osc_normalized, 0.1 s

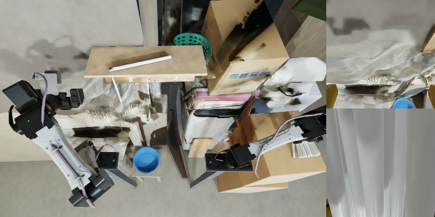R 158 -792 443, -3 -21 -98, 9 -97 21, 70. L 190 361 877, 82 1 -57, 2 -100 1, 94. Camera -179 -14 1461, 46 1 -89, 2 -100 -1

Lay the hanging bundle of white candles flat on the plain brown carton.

[0.008, 0.002, -0.032, 0.011, -0.012, 0.001, -0.27, 0.000, 0.000, 0.000, 0.000, 0.000, 0.000, -1.00]
